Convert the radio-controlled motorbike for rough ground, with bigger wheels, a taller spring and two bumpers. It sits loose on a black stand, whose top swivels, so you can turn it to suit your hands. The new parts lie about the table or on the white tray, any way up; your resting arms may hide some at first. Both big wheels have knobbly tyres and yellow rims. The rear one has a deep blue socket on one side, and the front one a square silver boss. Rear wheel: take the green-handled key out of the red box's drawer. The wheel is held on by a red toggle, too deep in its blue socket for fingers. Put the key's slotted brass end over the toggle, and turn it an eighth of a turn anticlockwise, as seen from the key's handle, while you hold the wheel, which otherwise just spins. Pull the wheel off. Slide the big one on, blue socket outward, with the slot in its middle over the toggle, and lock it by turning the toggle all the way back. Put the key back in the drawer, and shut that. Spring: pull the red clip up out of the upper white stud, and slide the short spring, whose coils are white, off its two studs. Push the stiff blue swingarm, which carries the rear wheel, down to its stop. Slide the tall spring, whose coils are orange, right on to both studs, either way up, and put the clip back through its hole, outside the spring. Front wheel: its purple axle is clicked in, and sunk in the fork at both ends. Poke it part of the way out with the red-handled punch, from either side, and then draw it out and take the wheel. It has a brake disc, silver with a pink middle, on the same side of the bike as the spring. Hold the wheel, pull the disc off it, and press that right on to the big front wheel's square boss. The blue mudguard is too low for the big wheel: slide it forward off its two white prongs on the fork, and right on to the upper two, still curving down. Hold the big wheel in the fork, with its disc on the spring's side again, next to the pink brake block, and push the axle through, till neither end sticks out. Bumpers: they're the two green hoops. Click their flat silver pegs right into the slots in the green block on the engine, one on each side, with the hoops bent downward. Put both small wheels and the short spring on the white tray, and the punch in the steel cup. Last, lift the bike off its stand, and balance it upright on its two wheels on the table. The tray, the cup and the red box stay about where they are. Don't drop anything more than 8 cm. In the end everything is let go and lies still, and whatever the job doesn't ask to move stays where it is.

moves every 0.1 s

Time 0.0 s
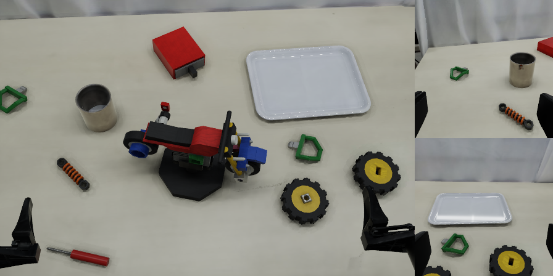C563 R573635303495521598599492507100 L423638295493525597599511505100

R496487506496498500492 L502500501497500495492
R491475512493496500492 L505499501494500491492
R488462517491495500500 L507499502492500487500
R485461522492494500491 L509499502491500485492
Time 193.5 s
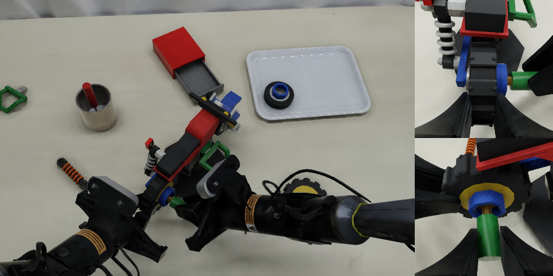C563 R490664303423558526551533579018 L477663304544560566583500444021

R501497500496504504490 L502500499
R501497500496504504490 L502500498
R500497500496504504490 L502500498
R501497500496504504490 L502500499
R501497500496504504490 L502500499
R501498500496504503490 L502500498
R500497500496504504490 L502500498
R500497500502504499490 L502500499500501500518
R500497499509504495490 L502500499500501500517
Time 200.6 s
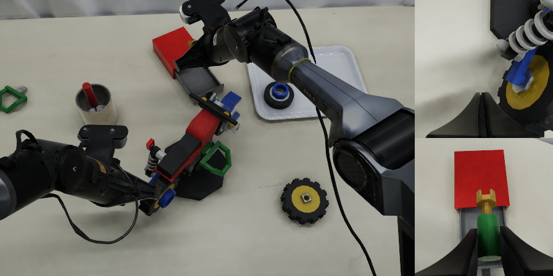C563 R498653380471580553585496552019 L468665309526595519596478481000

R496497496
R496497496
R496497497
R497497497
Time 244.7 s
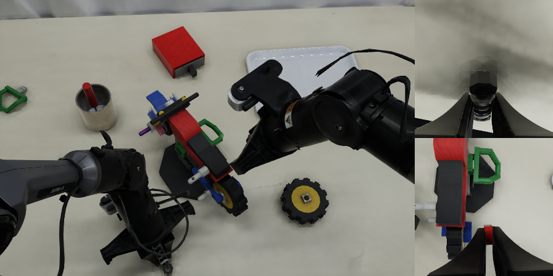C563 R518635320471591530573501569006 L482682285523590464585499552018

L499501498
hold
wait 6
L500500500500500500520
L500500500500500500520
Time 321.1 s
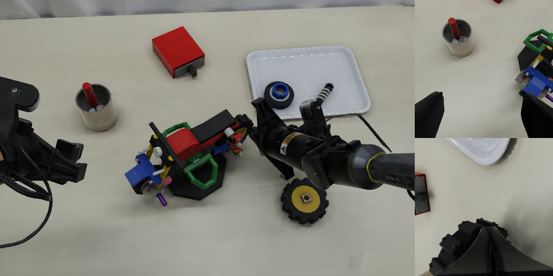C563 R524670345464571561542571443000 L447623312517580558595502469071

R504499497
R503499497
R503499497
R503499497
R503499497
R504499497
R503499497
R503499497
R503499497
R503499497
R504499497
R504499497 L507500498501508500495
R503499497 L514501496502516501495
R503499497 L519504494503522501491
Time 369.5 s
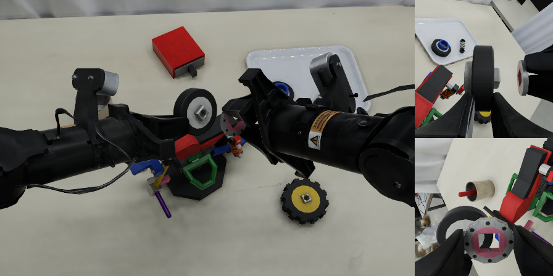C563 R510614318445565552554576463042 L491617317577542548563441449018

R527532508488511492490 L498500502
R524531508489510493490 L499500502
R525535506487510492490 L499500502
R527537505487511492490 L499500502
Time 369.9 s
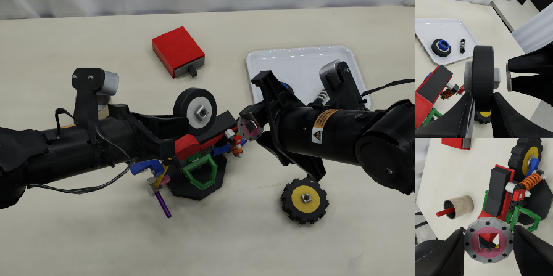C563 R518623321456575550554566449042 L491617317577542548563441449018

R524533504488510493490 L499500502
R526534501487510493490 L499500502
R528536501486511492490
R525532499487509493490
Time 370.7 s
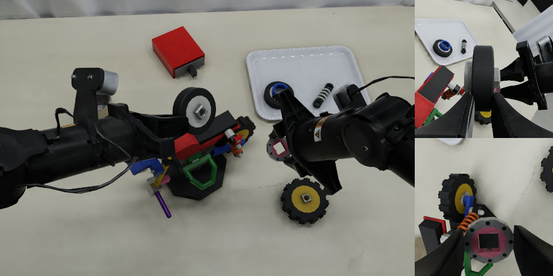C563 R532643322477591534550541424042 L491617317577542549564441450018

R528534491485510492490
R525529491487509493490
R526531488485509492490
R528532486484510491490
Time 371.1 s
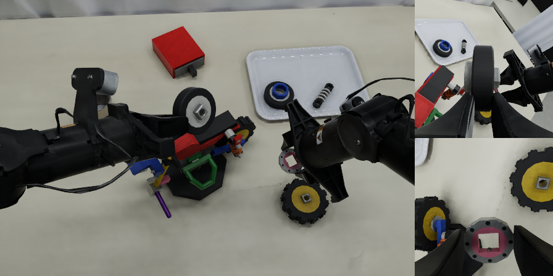C563 R539652320487596524545527415042 L491617317577542549564441450018

R524528487486509492490
R523526485487509493490
R521523485488508494490
R521522485488507494490
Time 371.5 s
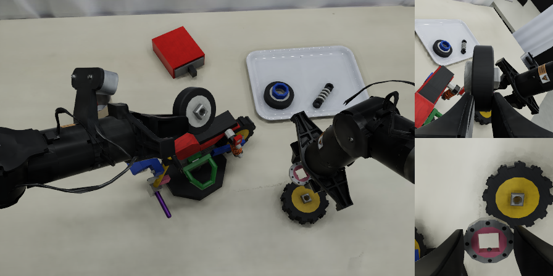C563 R545660318495599513540514409042 L491617317577542549564441450018

R519519486489506494490
R514517489492504496490
R510515491494503497490
R508514493496503497490
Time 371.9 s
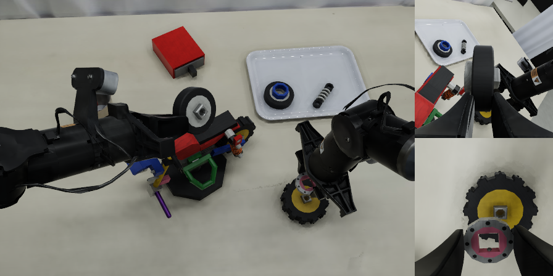C563 R548664315499600506537506407042 L491617317577542549564441450018

R506513494497502498490
R506512496498502498490
R505511497498502499490
R505511497498502499490
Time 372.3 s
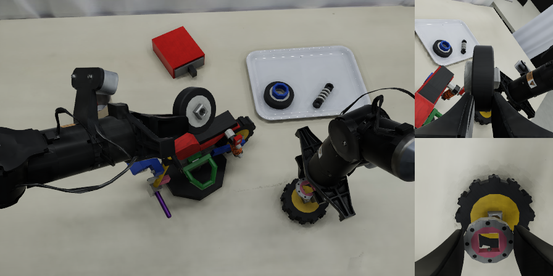C563 R549667314500600504536504407042 L491617317577542549564441450018

R505508497
R504506497
R504504497
R504503497
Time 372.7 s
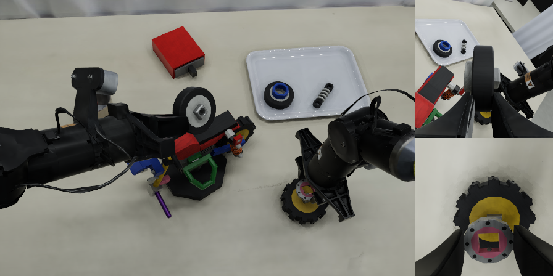C563 R549669314500600504536503407042 L491617317577542549564441450018

R504503497
R504503497
R503503497
R503503497
R503503497
R503503497
R503503497
R503502498
R502501499
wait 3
R502504499
R502507499
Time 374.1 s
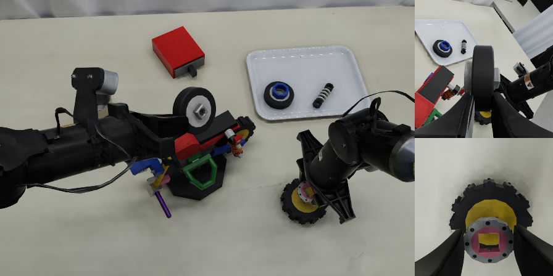C563 R550670314501600502535502406042 L491617317577542549564441450018

R501508499
R501508499
R500508499
R500508499500501500490
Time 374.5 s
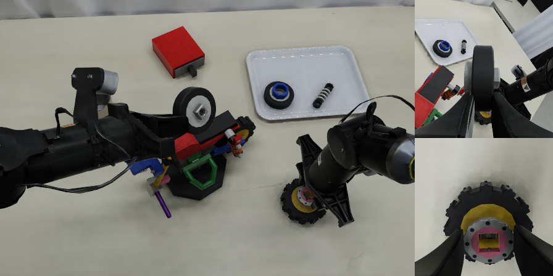C563 R550672313501600502535502406042 L491617317577542549564441450018

R500506500
R500503501
hold
hold
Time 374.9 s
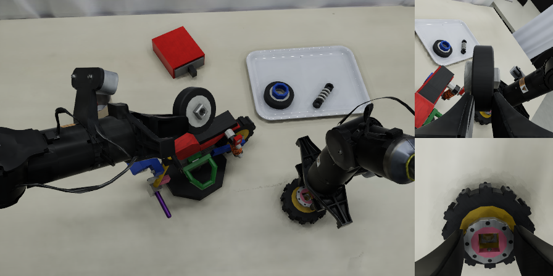C563 R550674313501600502534502406042 L491617317577542549564441450018

hold
R500503500
R500507500
R500506500
R500507500
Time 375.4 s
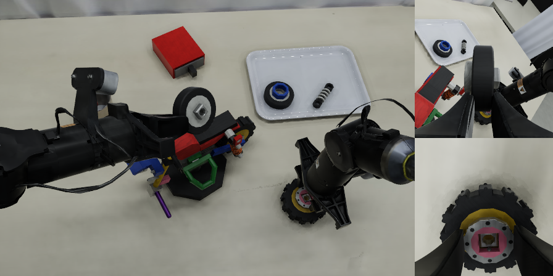C563 R550675313501600502534502406042 L491617317577542549564441450018

R500507500
R500507500
R500508500
R500509499
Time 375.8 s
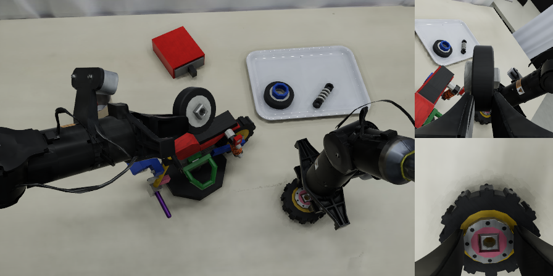C563 R550676313501600502534502406042 L491617317577542549564441450018

R500510500
R500509500
R500509500
R500509500
R500509499
R500509500
R500509500
R500509500
R500509500
R500509500
R500509500
R500509500
R500509500
R500509500
R500511500
R500514500
R500513500
R500513500
R500513500
R500513500
R500513500
R500513500
R500513500
R500513500
R500513500
R500513500
R500513500
R500513500
R500513500
R500509500 L509502493493501500490
R500506500 L518503486487503500490
R500503500 L524506482482502501490
R500500500 L525510480481502502490
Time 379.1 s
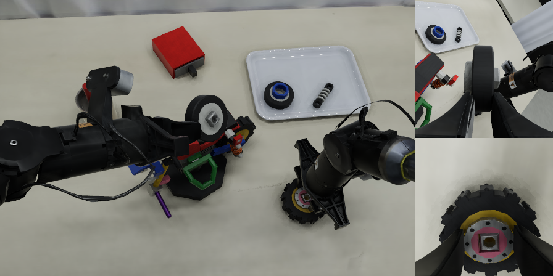C563 R550676313501600502534502406042 L496617314577547542563435457018

R500501500500500500515 L524514480481501503490
R500501500500500500515 L523517481481500505490
R500501500500500500513 L522520481481499506490
L521523481481498507490
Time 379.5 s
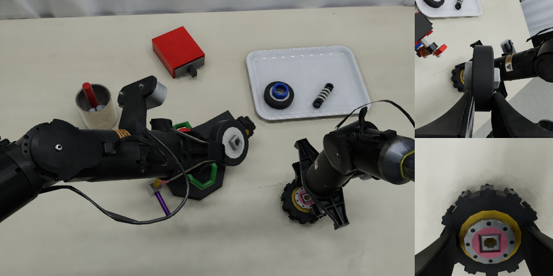C563 R550677313500600503534502406056 L504623308575559530566430473018

R499486499 L520527482482496508490
R499472498500500502500 L519529483483495509490
R492460497503499507510 L517530484484494510490
R486454496506498512510 L516531485486493510490
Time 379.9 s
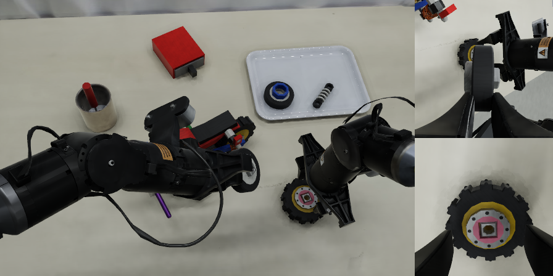C563 R550669313497600505533505406063 L511633303567571521574433491018

R486464496505498511505 L511523489490495508490
R483465494506497513510 L511526489491494509490
R480463492507496516509 L512531488491493510490
R484470493506496513500 L509524490493495508490
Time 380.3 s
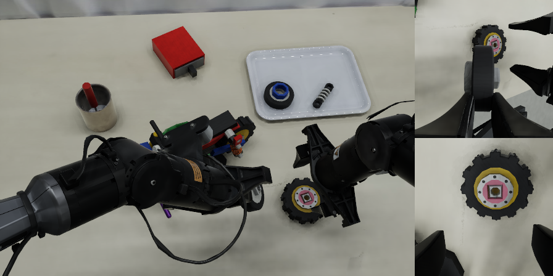C563 R544658312482598512533517407074 L515642299558580517581441505018

R482471489505495514510 L504513494496497504490
R480471485505493516510 L502503498
R476467482506492519509 L502499499
R473466481506491520500 L501499499
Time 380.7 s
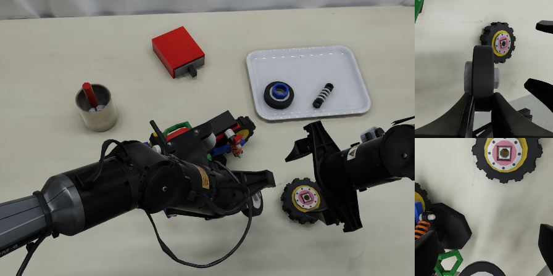C563 R539649308465592517534529410087 L515644299556582516582443508018

R471469482505490521500 L501499498
R472473483504490520500 L501499498
R479480487503492515500
R479486491502493512500
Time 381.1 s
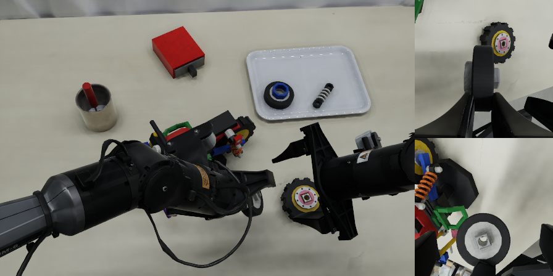C563 R531642304447583516534538414088 L515644299556582516582443508018

R480491493501494511500
R481493494501494510500
R483498495501495507500
R486502497500496504500
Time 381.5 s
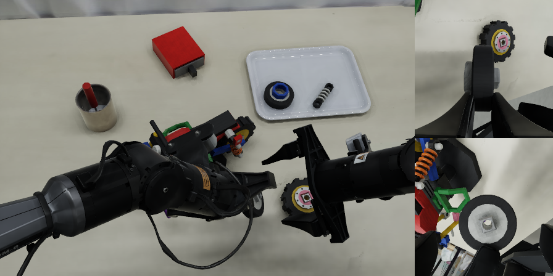C563 R527641302439578514534541415088 L515644298556582515582443508018

R489504499500498502500
R490504501
R490504501
R490504501
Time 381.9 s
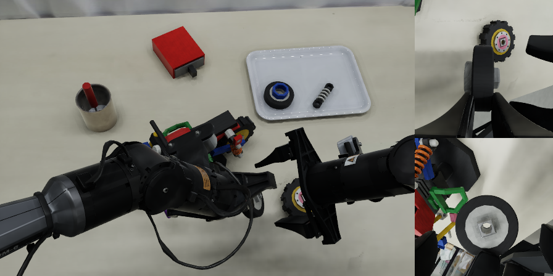C563 R525644302439578513534541415088 L515644298556582515582443507018

R492502501
R494500501
R495499500
R495498499502498502500
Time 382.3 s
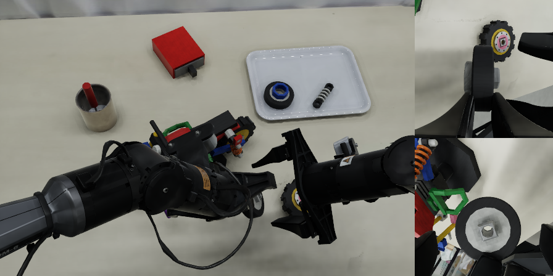C563 R524645303439578513534541415088 L515644298556582515582443507018

R496498499501498502500
R496498499
R496497500
R496498499
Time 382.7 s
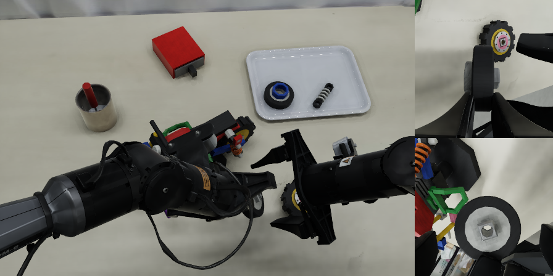C563 R523645302438578513534541415088 L515644298556582515582443507018

R496497499
R497497499
R497497499
R496497499
R496497499
R496497499
R492503500
R488508501500498501500
R487508501
R487507501500498501500
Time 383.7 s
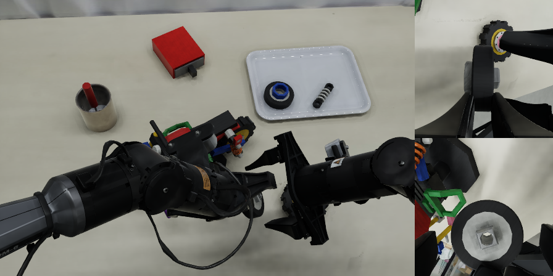C563 R521647303438578512534540415088 L515644298556582515582443507018

R488506501
R489505500500499501500
R490505500
R491503500
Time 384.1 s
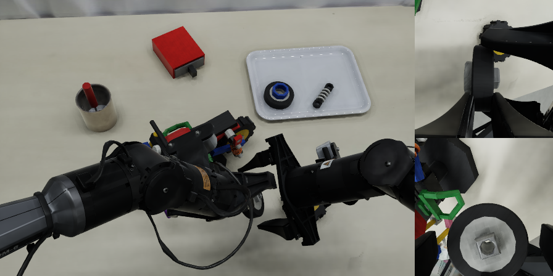C563 R519650303439578511535539415088 L515644298556582515582443507018

R492504500
R491504501500498501500
R493503500
R494500500501498501460
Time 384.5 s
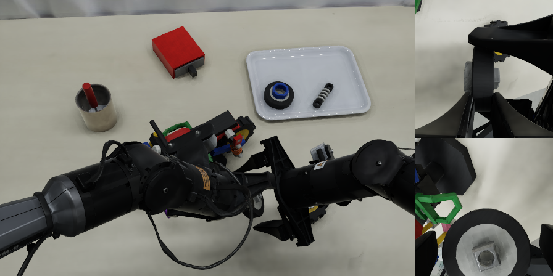C563 R518652303439578510535538414080 L515644298556582515582443507018

R495497500501499502460
R496497500501499502460
R496498499501499501460
R496497499501499501460
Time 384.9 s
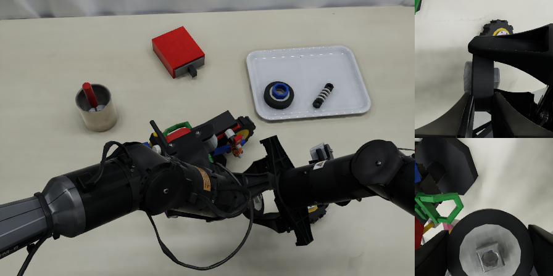C563 R517652303439578511535539415065 L516645298556582515582443507018

R496497499501499501460
R496497499
R496497499
R496498499
R496497499
R497497499
R497498499
R497498498
R497498498
R497497499
R497498499
R497498499
R497498499
R497497498
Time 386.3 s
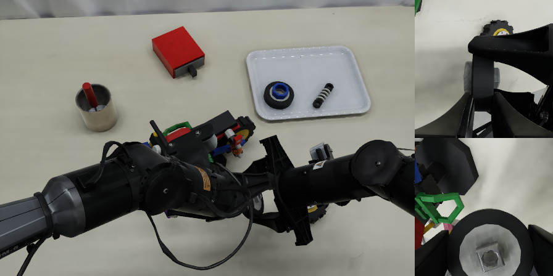C563 R517652303439578511535539415065 L515645298555582515582443507018

R497497499 L500500500500500500521
R497498499 L500500500500500500521
R497498499 L500500500500500500514
R498498499
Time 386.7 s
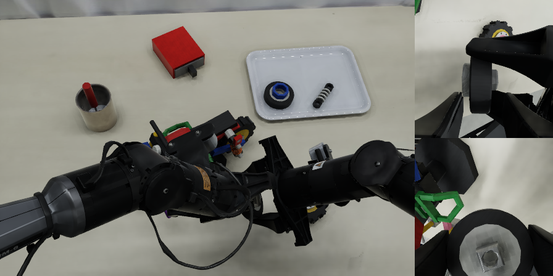C563 R517652303438578511535539415065 L516644298556582516582443507038

R498498499
R498498500
R498498500
R498498500
R498498500 L493491498
R498498500 L486481496
R499498501 L480474494
R500498501 L477472493
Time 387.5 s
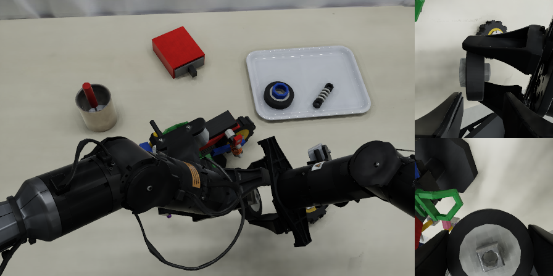C563 R516652303438578510535539415065 L512637297557580516581441507038

R508488509506500500490 L483483495
R515477516512500500490 L490493497
R516475517514500499490 L495501499
R515476527515497496490 L497502499
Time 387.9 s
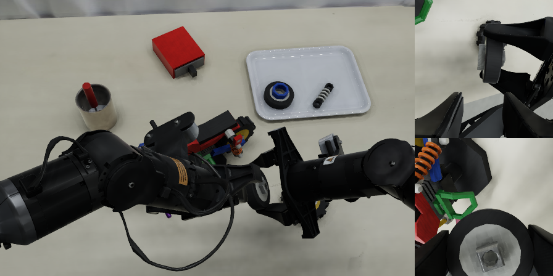C563 R520647307438577519535547419065 L509634296557581516581442507038

R514479534515494492490 L498502499
R512483533513493492490 L498502499
R513489534511492489490 L498502499
R514493537510491487490 L498502499
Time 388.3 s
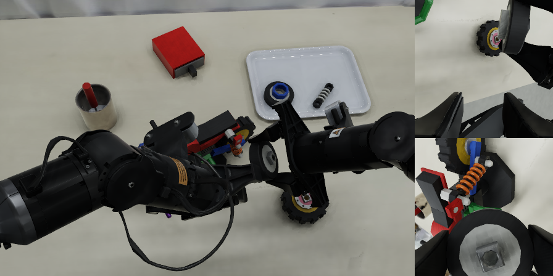C563 R523643318443578525544555429065 L509634296557581516581442507038

R513495534508492488490 L498502500
R514497536508492488490 L498502500
R515499538507491487490
R514499537507492487490
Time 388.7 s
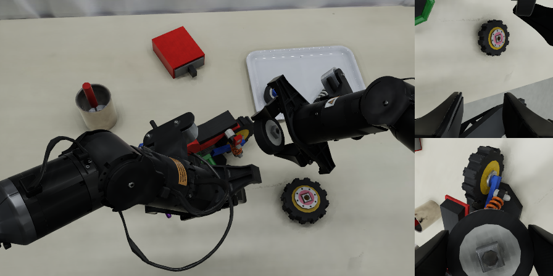C563 R526643330451583527557554439065 L509634296556581516581442507038

R516501538507492486490
R518503539506492486490
R518504538506492486490
R520505538505492486490
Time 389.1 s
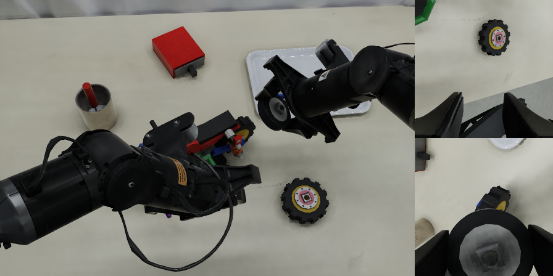C563 R529645342460587529570549448065 L509634296556581516582443507038

R521506539505492485490
R522507539505492485490
R523509539505492485490
R525510539504492485490
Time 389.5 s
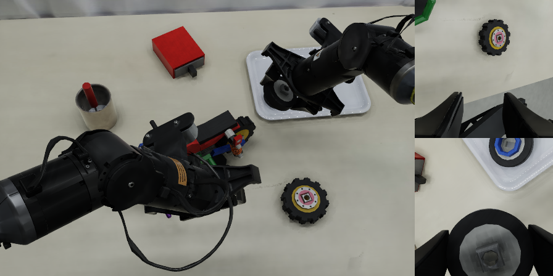C563 R534649355470590531580541457065 L509634296556581515582443507038

R526510539504493485490
R520505527503495489490
R521506526503495489490
R523508529502495488490
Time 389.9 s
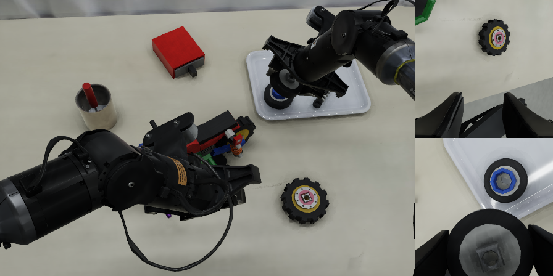C563 R539653365479592532587532464065 L509634296556581515582443507038

R527511535503494486490
R523507526502496489490
R523508525502496489490
R525510527502496488490
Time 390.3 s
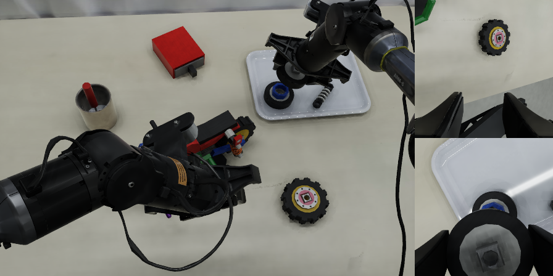C563 R544658374488594532593523470065 L509634296556581515582443507038

R529513533502495487490
R524509523502497490490
R525511522501497490490
R526514524501497489490
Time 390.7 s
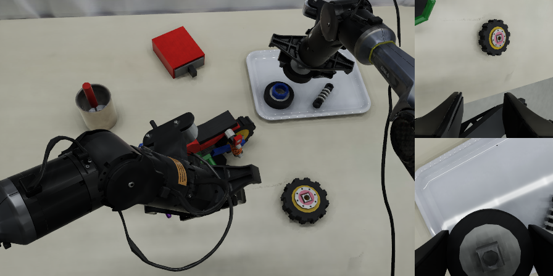C563 R549664382496594533596513474065 L509634296556581515582443507038

R528517529501497488490
R524511520501498491490
R520512515500499493490
R517512513500499494490
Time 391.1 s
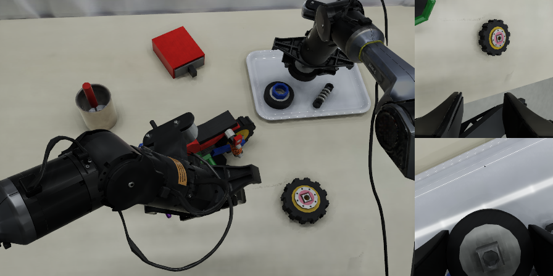C563 R554672388503594533597505477065 L509634296556581515582443507038

R516513514500500495490
R515512512500500495490
R513505508501500496490
R511503506501500497490
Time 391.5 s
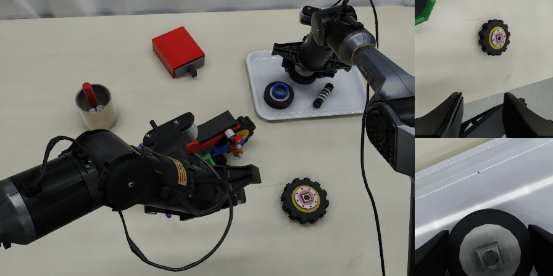C563 R556678390505595531598502478065 L509634296556581515582443507038

R509501506
R509502506
R509502507503501498490
R509501507503501498490
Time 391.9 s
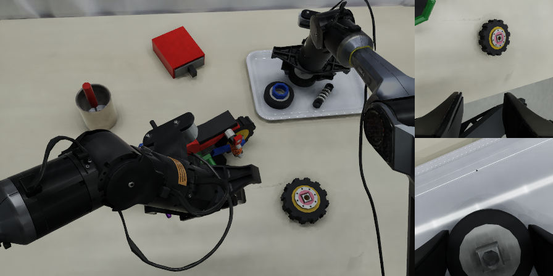C563 R556680390506595531598501479065 L509634296556581515582443507038

R508502506503501498490
R508503504
R508501504
R507499503
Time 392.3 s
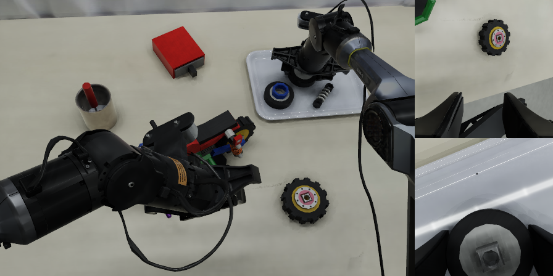C563 R556681391506594532598501479065 L509634296556581515582443507038

R507499503
R507499503
R507499502
R507499502
R507499502
R507499502
R507499502
R507499502
R507499502
R506499502
R506499501
R506499501
R506499502
R506499502
R506499501
R506499501
R506499502
R506499502
